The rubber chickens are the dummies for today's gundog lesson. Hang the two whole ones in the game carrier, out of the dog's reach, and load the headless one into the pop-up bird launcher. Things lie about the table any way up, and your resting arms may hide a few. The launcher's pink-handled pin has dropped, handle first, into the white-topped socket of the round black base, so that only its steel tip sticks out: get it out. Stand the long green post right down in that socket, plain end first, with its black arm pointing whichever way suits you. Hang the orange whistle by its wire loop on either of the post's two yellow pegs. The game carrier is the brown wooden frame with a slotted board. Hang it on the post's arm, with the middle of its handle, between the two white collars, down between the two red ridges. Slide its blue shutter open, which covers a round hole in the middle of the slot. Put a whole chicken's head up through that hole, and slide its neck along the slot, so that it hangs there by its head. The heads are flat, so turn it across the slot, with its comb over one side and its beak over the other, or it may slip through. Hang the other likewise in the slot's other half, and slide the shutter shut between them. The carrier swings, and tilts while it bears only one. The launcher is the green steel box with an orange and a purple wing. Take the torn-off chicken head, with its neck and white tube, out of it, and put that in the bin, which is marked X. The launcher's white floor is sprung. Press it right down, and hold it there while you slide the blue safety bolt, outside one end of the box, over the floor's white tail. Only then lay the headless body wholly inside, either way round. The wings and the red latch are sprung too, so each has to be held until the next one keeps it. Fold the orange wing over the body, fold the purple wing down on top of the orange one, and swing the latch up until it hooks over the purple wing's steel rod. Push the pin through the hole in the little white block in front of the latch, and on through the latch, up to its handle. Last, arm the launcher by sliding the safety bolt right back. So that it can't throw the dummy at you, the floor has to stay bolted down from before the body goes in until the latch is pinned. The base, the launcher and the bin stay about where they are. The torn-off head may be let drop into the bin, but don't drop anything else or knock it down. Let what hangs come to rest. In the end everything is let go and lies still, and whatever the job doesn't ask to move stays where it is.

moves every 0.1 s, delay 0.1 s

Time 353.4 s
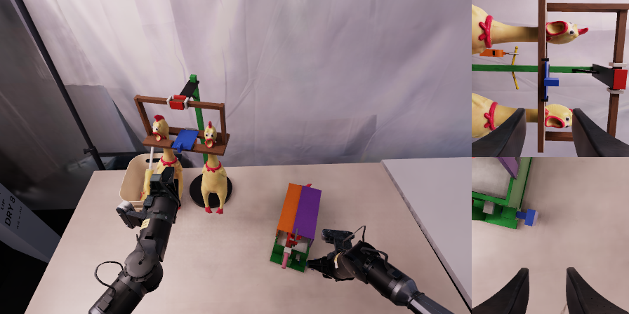C545 R566689319505597524599498489029 L457617351503503600500400503039

R497498503
R498498503
R498498503
R498499503
R498499503
R498499502
R499499502
R499499501
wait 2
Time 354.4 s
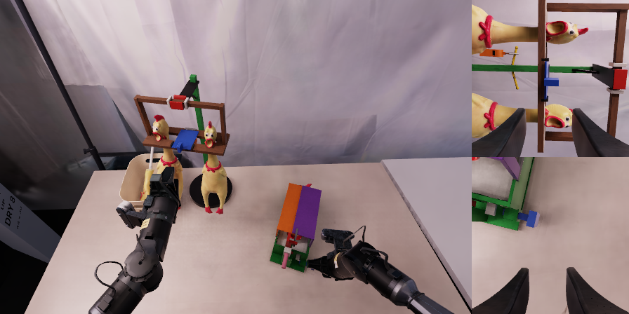C545 R566689319504597525599498489029 L457617351503503600500400503039

hold
hold
hold
hold
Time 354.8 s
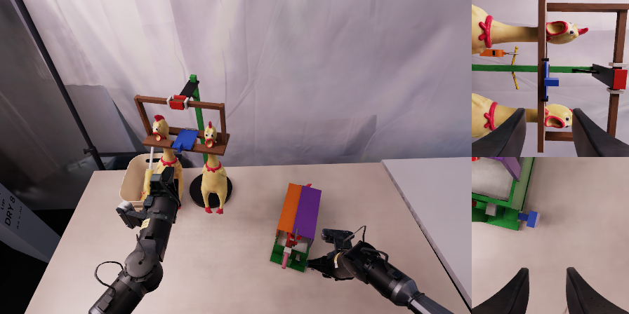C545 R566689319504597525599498489029 L457617351503503600500400503039

hold
hold
hold
hold
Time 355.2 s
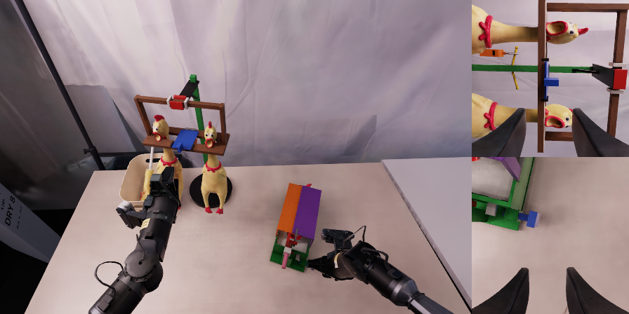C545 R566689319504597525599498489029 L457617351503503600500400503039

hold
hold
hold
hold
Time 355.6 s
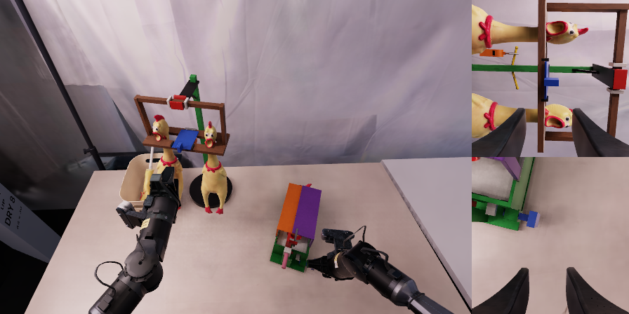C545 R566689319504597525599498489029 L457617351503503600500400503039

hold
hold
hold
hold
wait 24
done
